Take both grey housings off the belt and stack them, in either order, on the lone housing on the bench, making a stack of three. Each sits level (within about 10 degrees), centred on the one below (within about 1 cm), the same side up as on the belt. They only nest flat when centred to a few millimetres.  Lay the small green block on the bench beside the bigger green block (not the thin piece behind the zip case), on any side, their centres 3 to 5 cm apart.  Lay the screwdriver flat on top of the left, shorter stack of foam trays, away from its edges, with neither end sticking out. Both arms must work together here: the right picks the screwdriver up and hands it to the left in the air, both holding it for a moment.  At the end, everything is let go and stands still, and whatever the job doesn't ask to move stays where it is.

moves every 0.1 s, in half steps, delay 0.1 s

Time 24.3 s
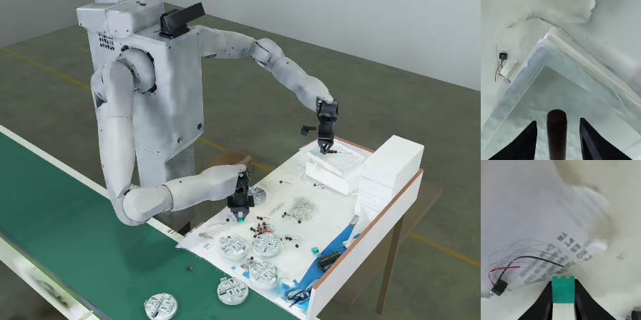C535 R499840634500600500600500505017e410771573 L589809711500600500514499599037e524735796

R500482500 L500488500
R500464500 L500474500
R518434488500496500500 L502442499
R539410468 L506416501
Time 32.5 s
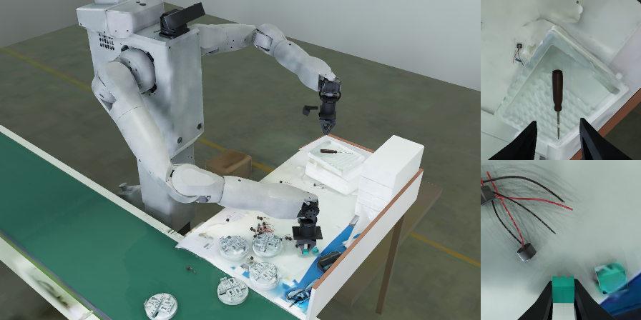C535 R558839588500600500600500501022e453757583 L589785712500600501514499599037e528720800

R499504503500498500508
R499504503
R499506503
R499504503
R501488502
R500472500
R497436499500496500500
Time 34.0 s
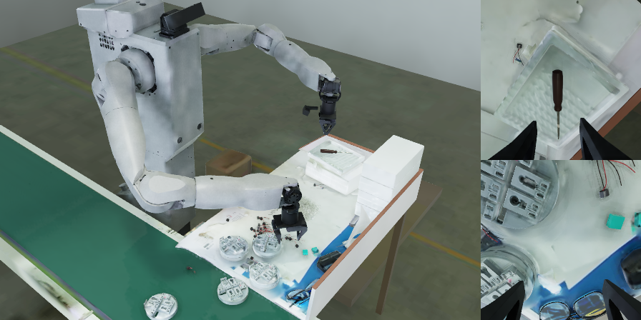C535 R538815577501600500598499517067e430749560 L589785712500600501514499599037e528720800

R326500406499478503500e329464428
R318506401501478502500e322458435
R316510401501478502500e319454445
R353508424501482502500e359462461
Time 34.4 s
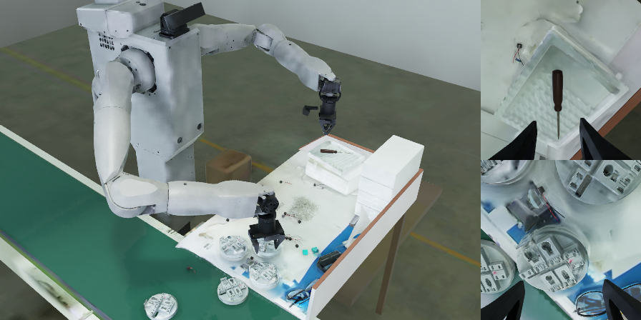C535 R515815564501600500596499529067e408744550 L589785712500600501514499599037e528720800

R357514426500484500500e365462469
R361520428498484501500e370462477
R395528446499488503500e407476488
R430532465499494503500e444490497
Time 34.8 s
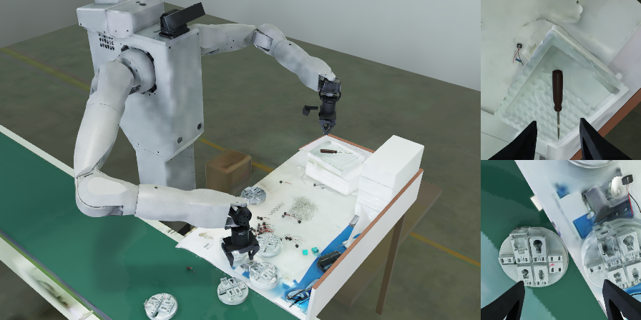C535 R492819552500600500592500538067e390740546 L589785712500600501514499599037e528720800

R473530489
R500526507
R505524507
R499524503
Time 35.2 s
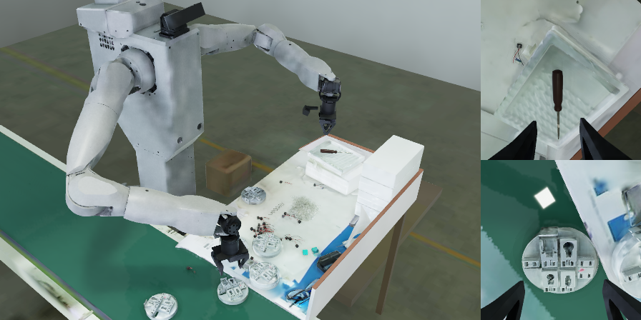C535 R490823550501600500592499539067e385739546 L589785712500600501514499599037e528720800

R497524502
R497520502
R497516502
R498512501
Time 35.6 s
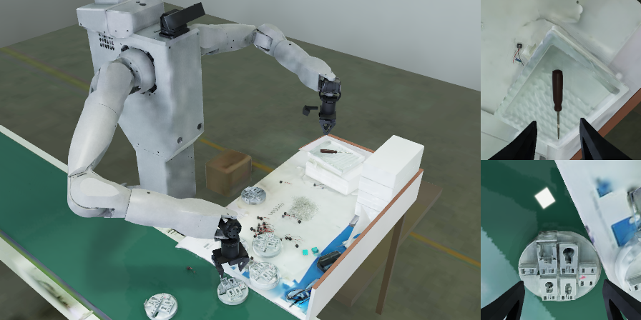C535 R490826550501600500592500539067e385741546 L589785711500600501514499599037e528720800

R498508501
R499506503
R499504503
R498504504
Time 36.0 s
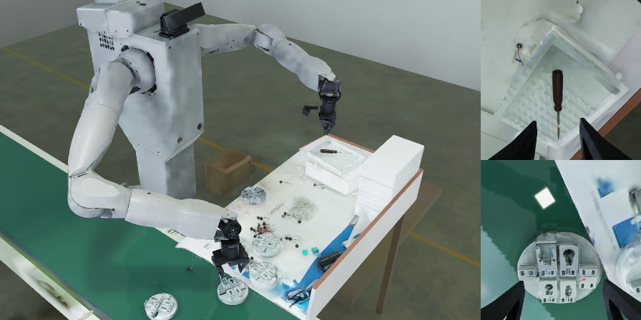C535 R490827550500600500592500539067e386741547 L589785711500600501514499599037e528720800

R497504502
R498504501
R497504502
R498504501
R498504501
R497504502
R497504502
R498504501
R498504501
R497504502
R498504501
R498504501
R498504501
R497504502
R498504501
R498504501
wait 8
R496520498
R492540496
R489550498
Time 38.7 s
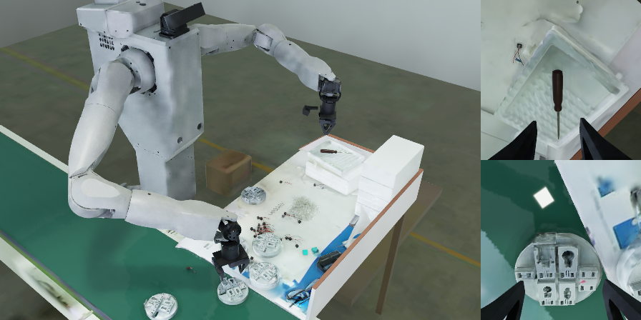C535 R490830549501600500592499539067e386742547 L589785711500600501514499599037e528720800

R491546501
R499532503
R501522502
R503510501
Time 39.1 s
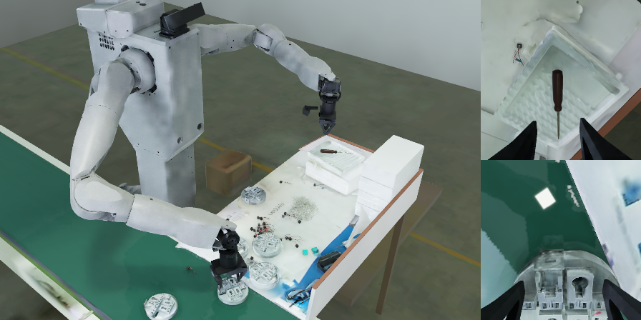C535 R488838550501600500592499539067e386744548 L589785711500600501514499599037e528720800

hold
hold
hold
R500502500500498500467
R500502500500498500467
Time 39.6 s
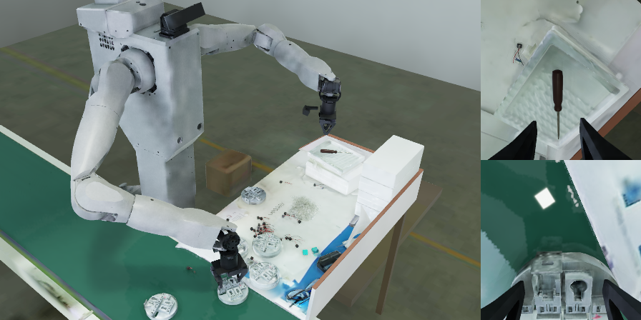C535 R488838549500600500592500540060e387745549 L589785711500600501514499599037e528720800

R502500503502500499481
R498502504500500500488
R498502501500500500488
R498502504501500502488
R498486504
R498470501
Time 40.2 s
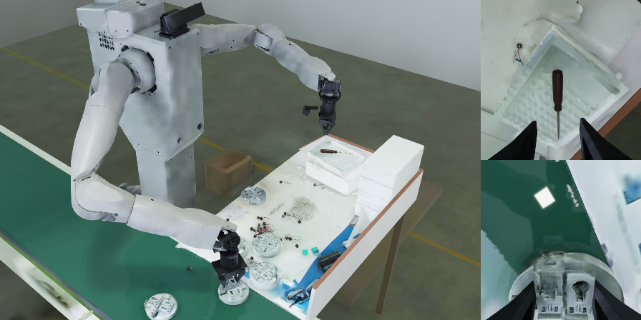C535 R489838549500600500592500540046e386744548 L589785711500600501514499599037e528720800

R499428503
R503392505
R519384538499498496490
R527400571497498495490
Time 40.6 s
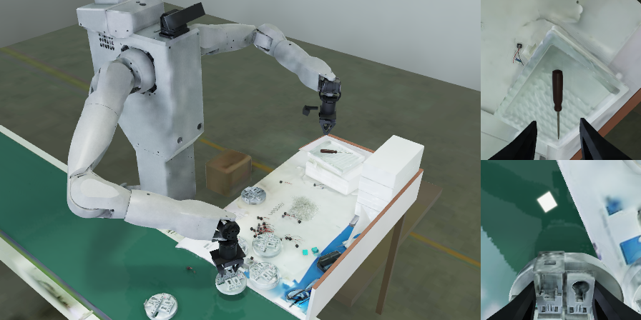C535 R488822552499600500592501540046e386741547 L589785711500600501514499599037e528720800

R527442617
R530474647503494498490
R531488651504494499490e547550526
R530486647e554552529
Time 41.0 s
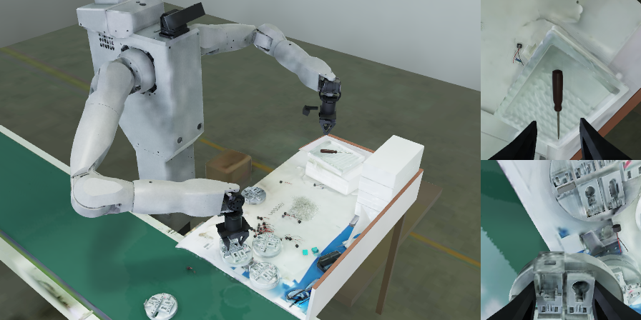C535 R493814573500600500591500541046e389742547 L589785711500600501514499599037e528720800

R530492649
R528494648502494499490
R533492647501494497490
R530492647
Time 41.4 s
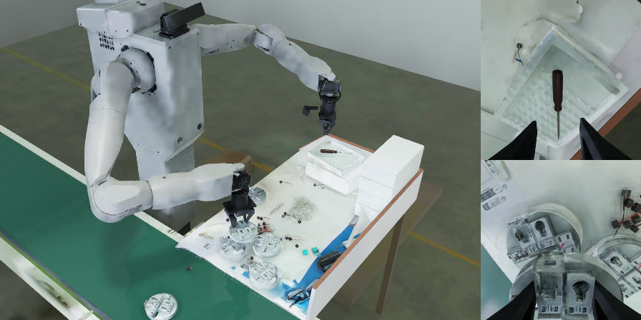C535 R499814604500600499591500542046e403753555 L589785711500600501514499599037e528720800

R530494649
R531492648503494501490e598524544
R531494648502494499490e604514545
R536488640
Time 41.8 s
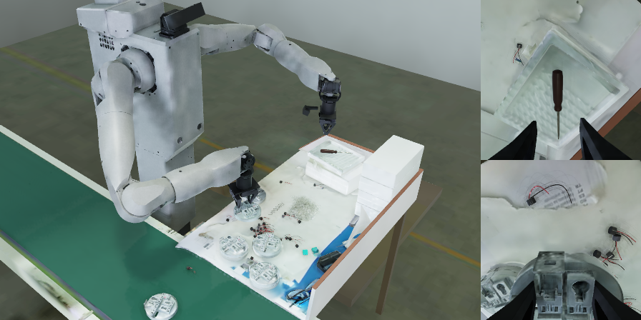C535 R502816634498600501589502545046e419760565 L589785711500600501514499599037e528720800

R545490634
R536502640502496499490e605510569
R527512642e604502570
R531508634e599500573
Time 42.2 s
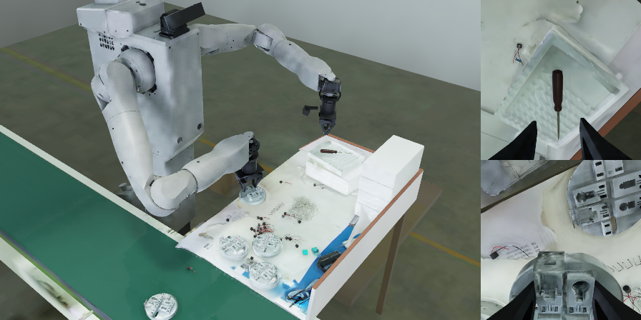C535 R507818659498600500589502546046e436763576 L589785711500600501514499599037e528720800

R533506591
R521514556
R505512518
R499508498e508492497
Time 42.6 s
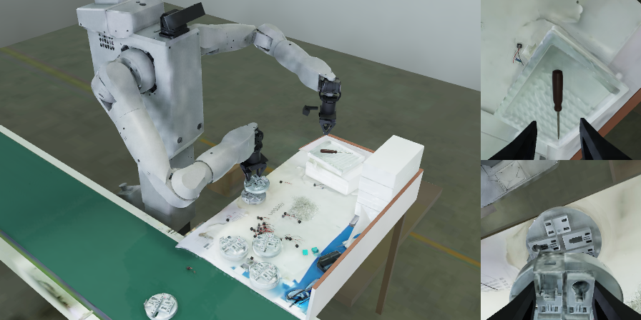C535 R512819673500600501588499547046e447764585 L589785711500600501514499599037e528720800

Re507490493
R502496496
R507492495
R505494494
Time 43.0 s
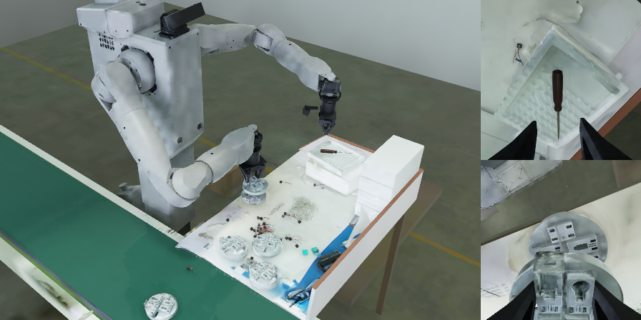C535 R511820673500600501588500547046e447763585 L589785711500600501514499599037e528720800

R502496496
hold
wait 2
R497506507
R494512516
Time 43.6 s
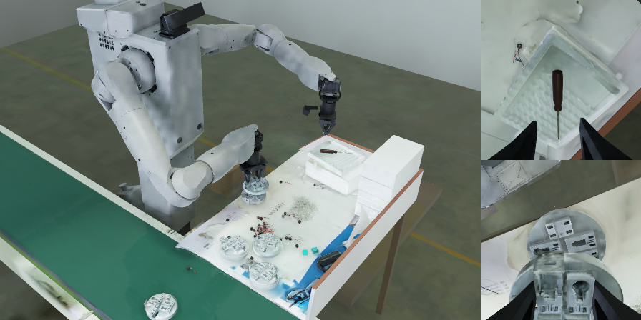C535 R511820672500600501589500546046e447764585 L589785711500600501514499599037e528720800

R490522524
R486530529
R485534527e502512518
R489534520e500510514
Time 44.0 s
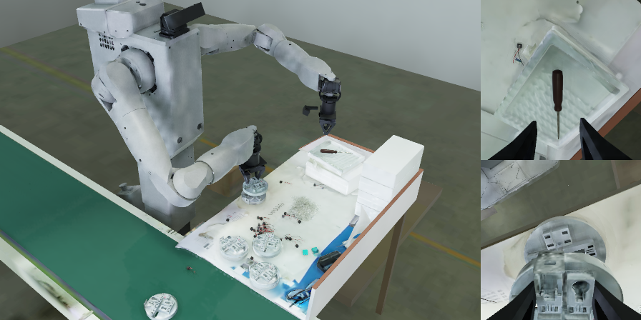C535 R510825676500600500589500546046e447765587 L589785711500600501514499599037e528720800

R497528509
R499522506
R496518505
R497514507
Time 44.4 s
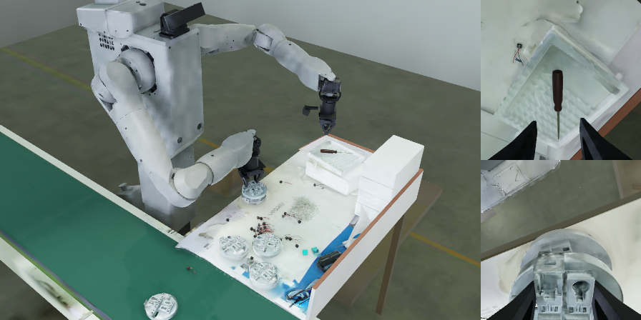C535 R510829676500600500589500545046e447766588 L589785711500600501514499599037e528720800

R497508507
R497506507
R496504505
R496502505
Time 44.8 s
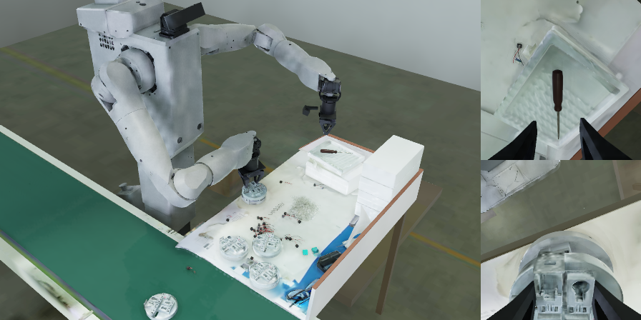C535 R510830676500600500589500545046e447767589 L589785711500600501514499599037e528720800

R496502505
R496504505
R496504505
R496502505
R496502505
R496502505
R498502504
R498502504
R498502504
R498502504
R498502504
R498502504
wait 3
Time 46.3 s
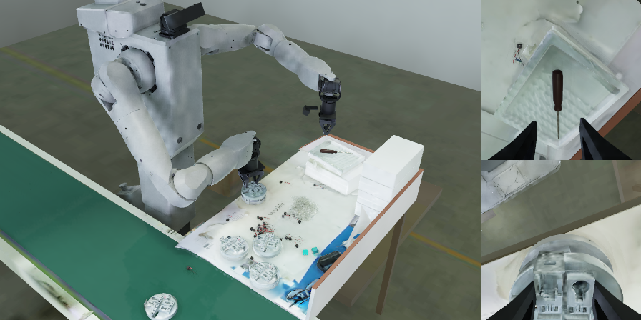C535 R509830677500600501589500546046e446767589 L589785711500600501514499599037e528720800

hold
R497502499e500500500
R492506503e497502499
R491508501e496504501
R494504502e497502499
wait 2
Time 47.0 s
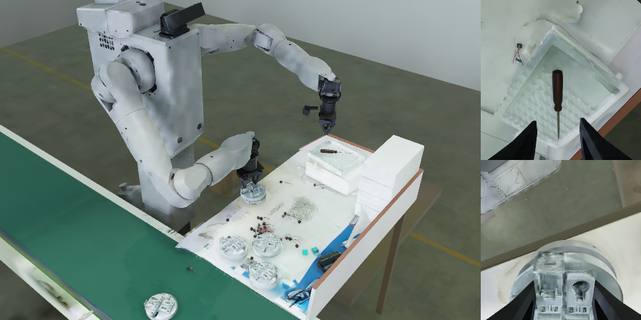C535 R508831677500600500589500546046e446767589 L589785711500600501514499599037e528720800

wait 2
R501506497e500500500
R502518499e498504504
R500522500e496506505
R499514498e496506505
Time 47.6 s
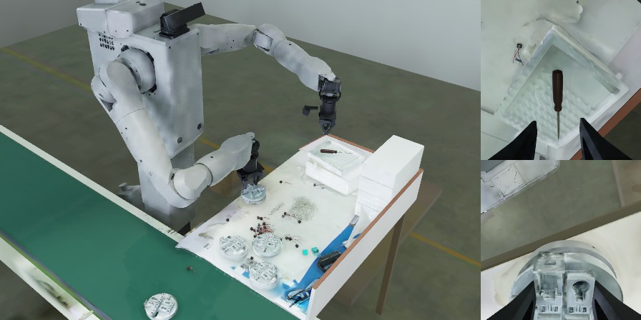C535 R509834677501600500589499545046e446767589 L589785711500600501514499599037e528720800

R497504502
R497504502
R496504501
R496504501
R497504502
R497504502
R497504502
R497504499
R497504502
R498504501
R498502501
R498502501500498500514
R498502501500498500514
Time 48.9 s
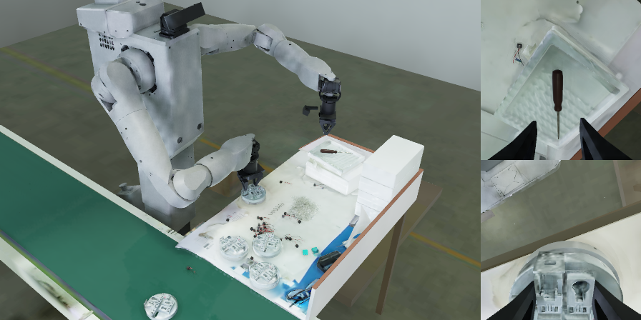C535 R509834677501600500589499546048e446768590 L589785711500600501514499599037e528720800

R496502501500500500511
R493504497
R494502499
R494502499
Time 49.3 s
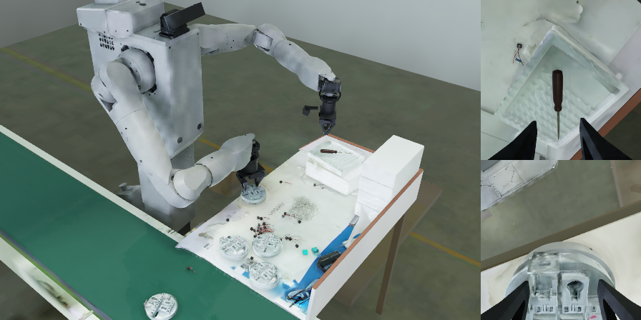C535 R510834678502600501589498546058e446768589 L589785711500600501514499599037e528720800

R494502499
R494482499
R493462500
R484428477499494503500
R480404453500488500500
R467424402498486497509
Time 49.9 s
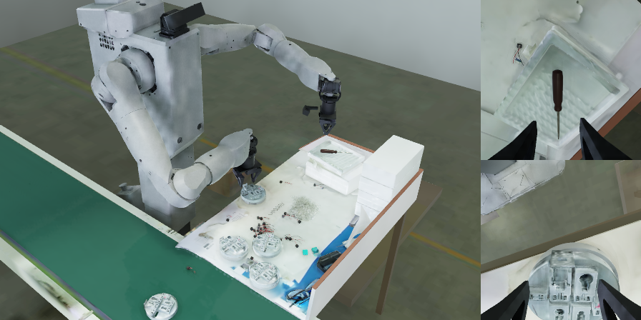C535 R504823676499600501586501551058e444764584 L589785711500600501514499599037e528720800

R450462370498484497509
R427486351498482501505e393452382
R414490343498482501500e370448381
R410484334500480500500e354440382
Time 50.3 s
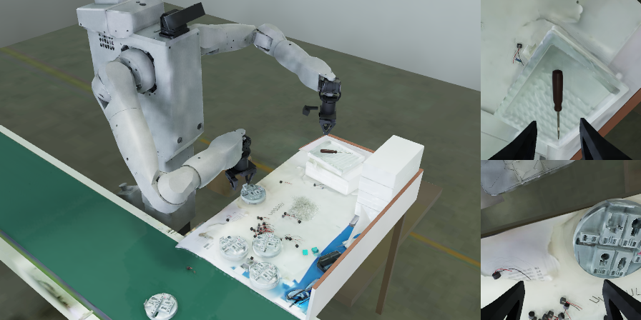C535 R496818656500600501581500559067e433757568 L589785711500600501514499599037e528720800

R406480320500478500500e335428383
R395482305498476501500e314420388
R386484292498474501500e293410392
R379484280500472500500e274400403
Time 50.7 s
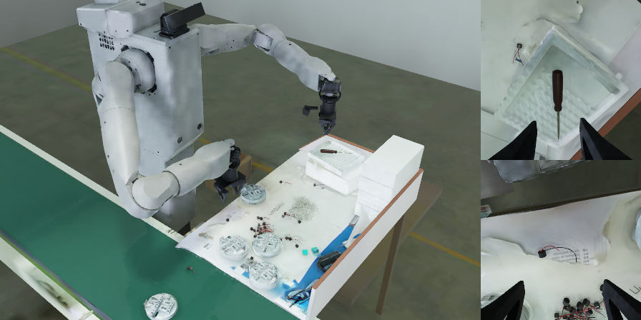C535 R486818638499600501575500566067e416751556 L589785711500600501514499599037e528720800

R371486266499470498500e256388413
R359486252497468499500e242378424
R349486240498466501500e232366438
R338486228498464501500e225354453
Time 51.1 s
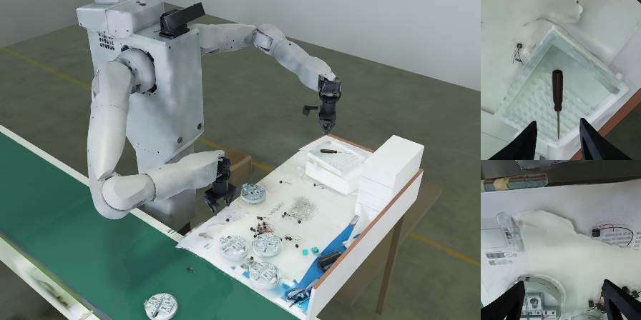C535 R478817618501600501569499573067e397742548 L589785711500600501514499599037e528720800

R326488217499462503500e222344470
R315486205498460504500e222336484
R305486195498458504500e228332500
R297486186499458506500e239330512
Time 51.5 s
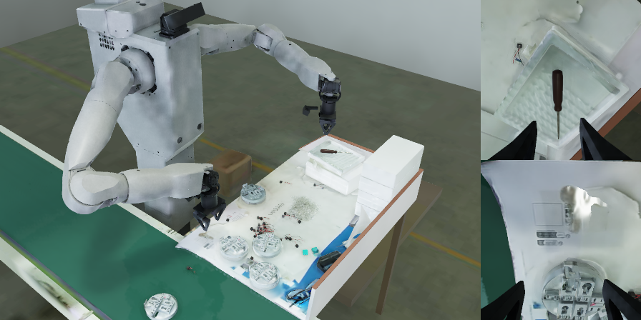C535 R469818597503600501560498580067e378732544 L589785711500600501514499599037e528720800

R287488175498456508500e252332524
R280492168498456508500e271338533
R273494161498456511500e290348540
R273496168496458512500e315362544
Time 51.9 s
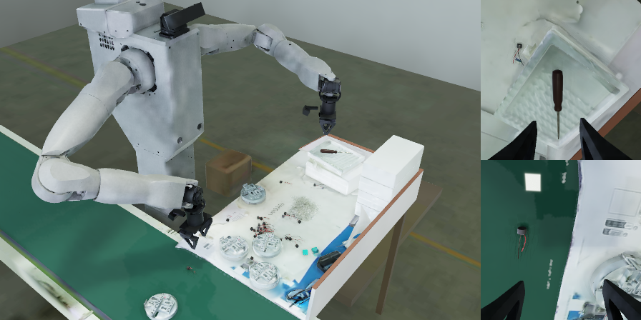C535 R458819574507600501548496587067e360721544 L589785711500600501514499599037e528720800

R274498177497462514500e344380544
R296506227497470517500e381408538
R322514280497480517500e415436529
R364520348499488516500e449462521
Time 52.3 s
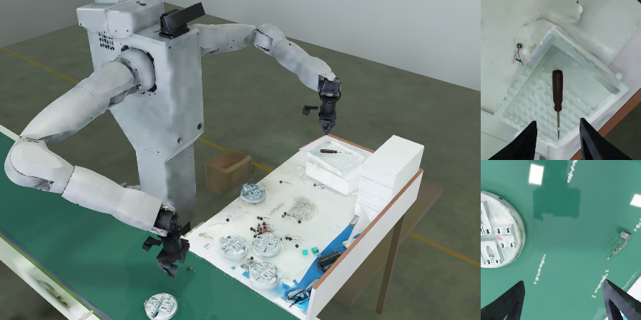C535 R440821542506600501534497594067e345711547 L589785711500600501514499599037e528720800

R412524410499496513500e475484510
R463524467497502507500
R508520512
R513516513
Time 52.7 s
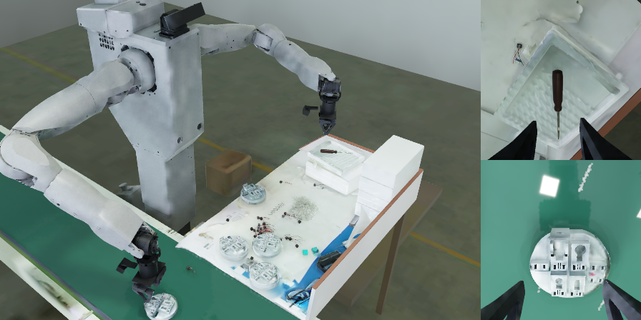C535 R428825529500600499533501595067e341707549 L589785711500600501514499599037e528720800

R503512505
R500510500
R501508497
R501504497
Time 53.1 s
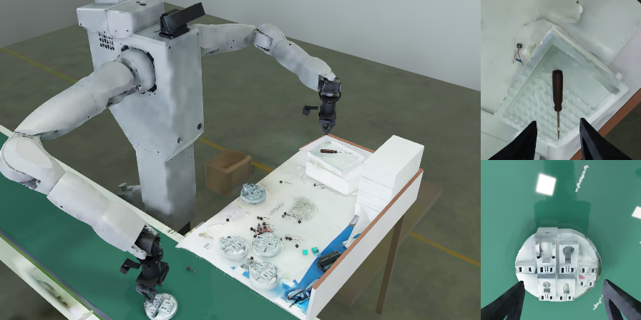C535 R428827530500600500533500595067e342709548 L589785711500600501514499599037e528720800

hold
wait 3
R496518498
R489538498500504500500
R487548499
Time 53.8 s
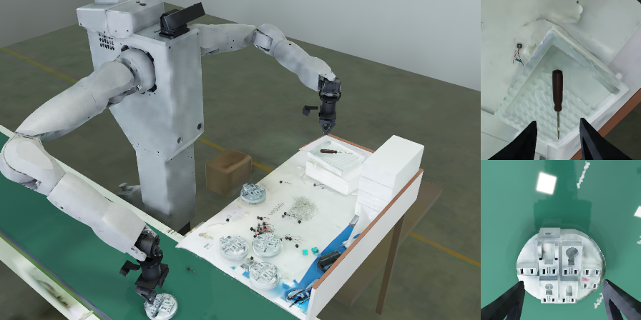C535 R428829529501600500533500594067e343710548 L589785711500600501514499599037e528720800

R491544501
R500532500
R502524499
R502512499
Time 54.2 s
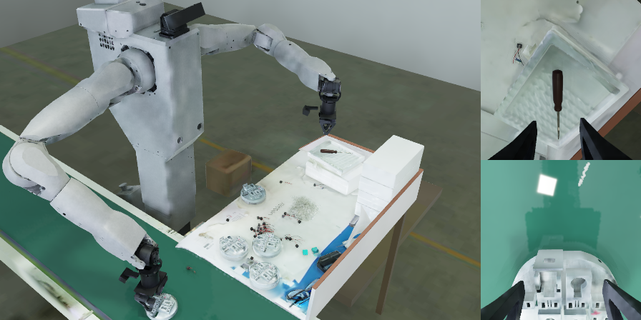C535 R427838529501600500534500594067e345713547 L589785711500600501514499599037e528720800

R497504499
hold
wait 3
R497502499500500500467
R500502500500500500467
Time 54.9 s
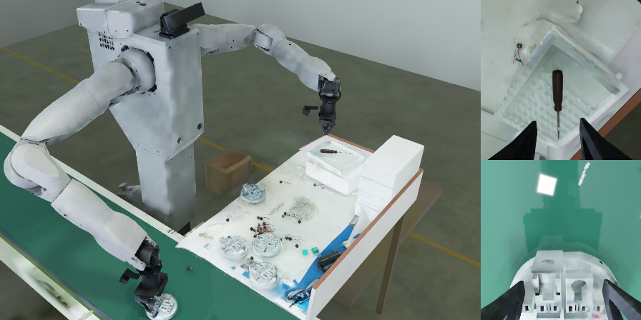C535 R427838528500600498534501594053e345713547 L589785711500600501514499599037e528720800

R500502507502502499480
R499502506500500500488
R500502507503500501488
R499502506503500501488
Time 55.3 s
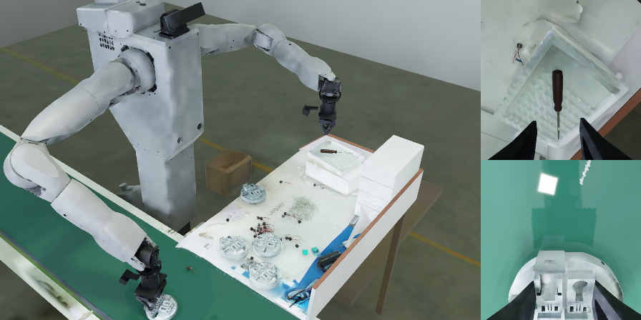C535 R427838529501600499534501594046e345713548 L589785711500600501514499599037e528720800

R499484506
R499466506
R505424507500504500490
R507388503499510498490
R536388531498514497490
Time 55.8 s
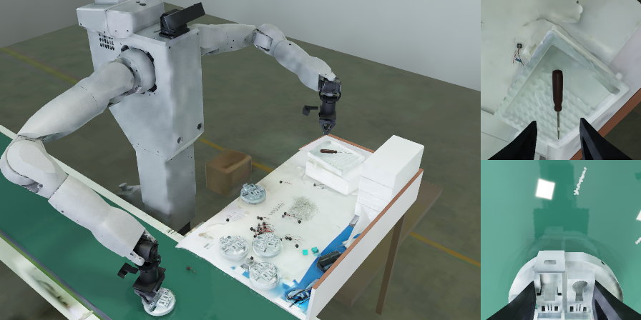C535 R426831532499600502536499593046e343710548 L589785711500600501514499599037e528720800

R554412568496516498490
R571452614501512497490
R582476633505510497490
R583486628503512498490
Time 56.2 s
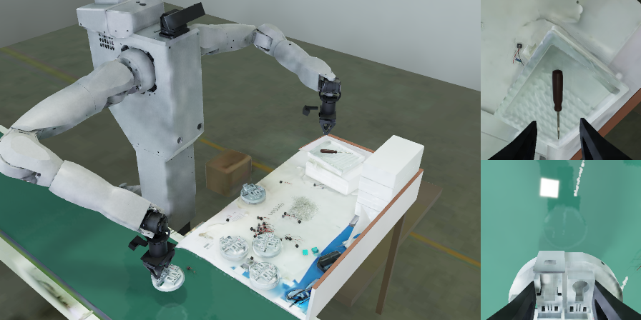C535 R436816548499600499549501587046e343708548 L589785711500600501514499599037e528720800

R581486626502512496490
R580486627501512497490
R580488627502512499490
R583490628503510498490
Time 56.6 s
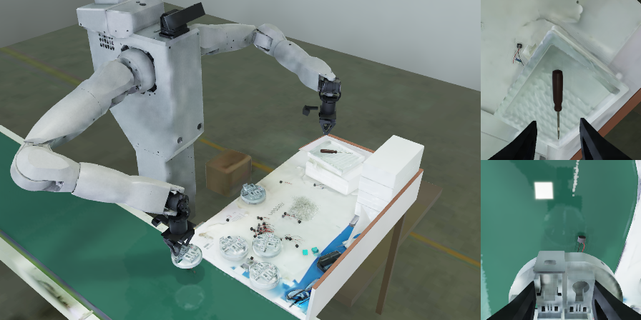C535 R450814571499600499559502580046e355718545 L589785711500600501514499599037e528720800

R584492629503510498490
R581492629502512496490
R580494632501512497490
R577494629502512499490e614576511
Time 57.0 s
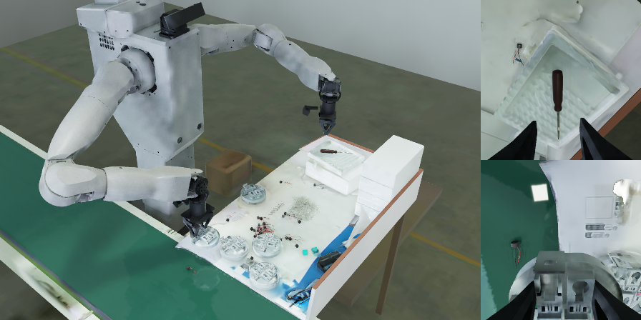C535 R465814593500600499567501574046e373730544 L589785711500600501514499599037e528720800

R556494600503508501490e588558512
R562494608503508498490e600562521
R570494617502512499490
R578496628502514499490e633568542
